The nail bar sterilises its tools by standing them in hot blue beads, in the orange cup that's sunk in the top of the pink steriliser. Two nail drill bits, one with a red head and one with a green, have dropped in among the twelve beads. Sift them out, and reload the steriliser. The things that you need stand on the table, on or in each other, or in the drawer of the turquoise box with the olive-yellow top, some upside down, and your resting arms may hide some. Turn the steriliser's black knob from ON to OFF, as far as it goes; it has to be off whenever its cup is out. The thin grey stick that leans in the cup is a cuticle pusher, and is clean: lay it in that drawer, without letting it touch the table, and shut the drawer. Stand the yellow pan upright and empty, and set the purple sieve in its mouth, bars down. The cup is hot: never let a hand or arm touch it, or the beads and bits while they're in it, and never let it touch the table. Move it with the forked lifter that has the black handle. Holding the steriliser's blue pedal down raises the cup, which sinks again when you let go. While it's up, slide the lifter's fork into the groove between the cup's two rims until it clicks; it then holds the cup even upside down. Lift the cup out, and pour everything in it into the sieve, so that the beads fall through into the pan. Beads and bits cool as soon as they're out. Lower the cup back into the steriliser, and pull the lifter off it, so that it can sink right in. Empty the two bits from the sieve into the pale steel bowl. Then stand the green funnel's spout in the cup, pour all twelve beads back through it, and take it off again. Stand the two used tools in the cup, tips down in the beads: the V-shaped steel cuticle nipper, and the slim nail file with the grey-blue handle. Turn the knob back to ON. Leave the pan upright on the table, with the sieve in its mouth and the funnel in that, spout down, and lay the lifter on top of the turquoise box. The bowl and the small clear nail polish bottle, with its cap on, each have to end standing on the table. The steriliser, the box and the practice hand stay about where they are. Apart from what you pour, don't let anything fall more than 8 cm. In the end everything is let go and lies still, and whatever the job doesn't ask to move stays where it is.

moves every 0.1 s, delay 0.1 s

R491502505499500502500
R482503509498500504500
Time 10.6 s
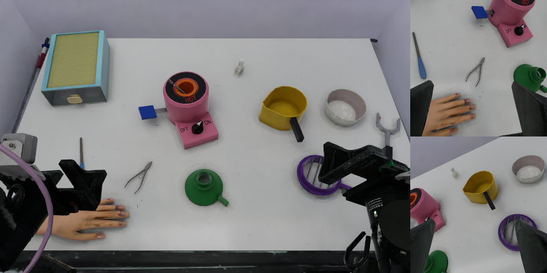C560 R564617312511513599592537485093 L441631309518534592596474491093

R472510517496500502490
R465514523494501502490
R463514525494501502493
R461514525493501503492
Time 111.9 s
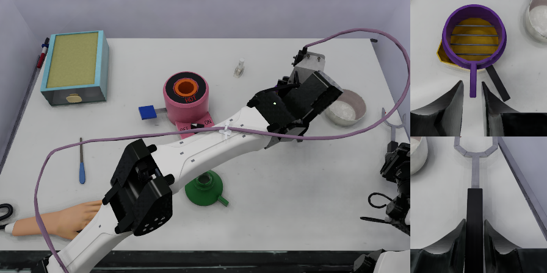C560 R623675339530534589595500468018 L551646359527554580595496470019

R499502499 L457516500483488499500
L452517497482488499500
R494498498498497501490 L455500496485487496500
R489495497496495502490 L459487496487486492500
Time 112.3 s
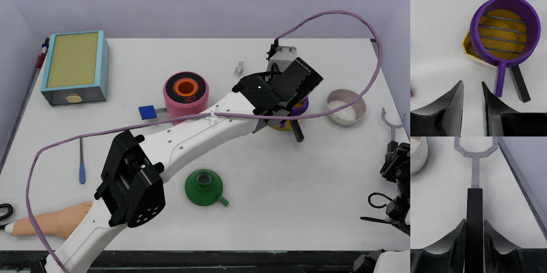C560 R623675339530534589595500468018 L539652362517565574598491484019

R483482497496492503490 L464483496489487492500
R478474498496489503490 L466490495489488494500
R474471500495487504490 L469496494490489496500
R473471501494486504490 L471500493490490497500
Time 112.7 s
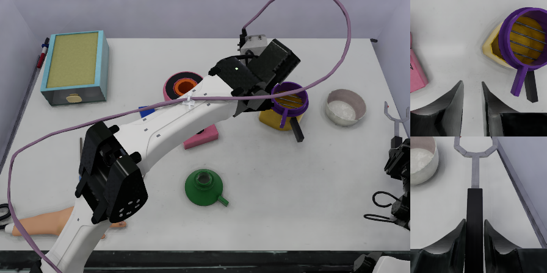C560 R621667339528532590595499470018 L529648364514570570599483497019

R471476500492485505490 L472500493490490497500
R471478498492485505490 L473496494491490496500
R475487497492487506490 L478494494493492497500
R471487497492487505490 L475494494492491497500
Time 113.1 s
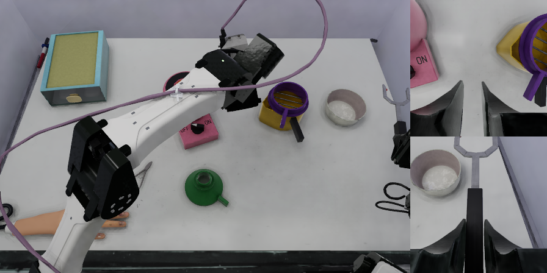C560 R616651340518529594598497482018 L520649364508576565597480511019

R466485499493486505490 L474494494492490497500
R463480500494485504490 L472496494491489497500
R458480501496485503490 L468496494490488497495
R455486501496485503490 L467496494490487497495
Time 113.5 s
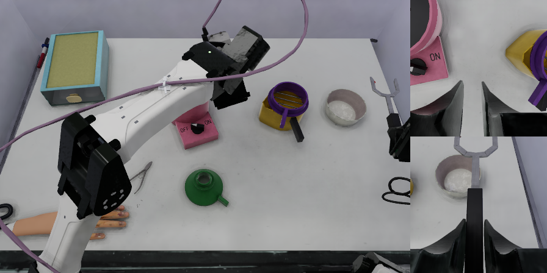C560 R608644341507531595600498493018 L514649365505579561595477522018

R454495500495486503490 L469496493490488497500
R454501500494487503490 L470496492490487497500
R455503500495489503490 L471497491491488497500
R454503501496490503490 L471497491491487497500
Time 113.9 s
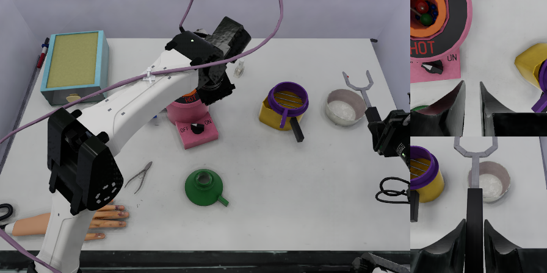C560 R593640342492531595600498509018 L505649367500583555590476536014

R467503500497494503490 L478495490492490498500
R469505500496494502490 L478494492493490498500
R468508500496495502490 L478495492492490497500
R459509501496492502490 L475493493492488497500
